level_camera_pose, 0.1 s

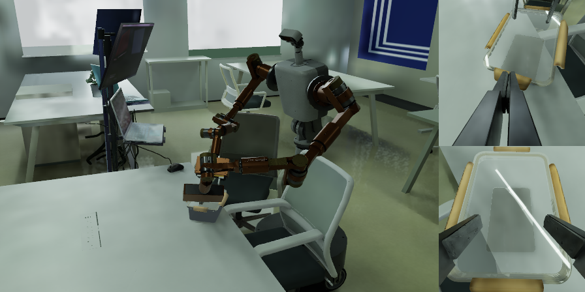R -47 804 1620, -15 76 -63, -97 0 22, 69. L -77 780 1456, -12 72 68, 99 8 9, 0. Camera 896, 0 34 94, 100 0 0
R488701655485576437403500522069 L481695614488572568599508509000

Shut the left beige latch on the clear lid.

R488702656486577438402499522068 L481695614485569571599509512000
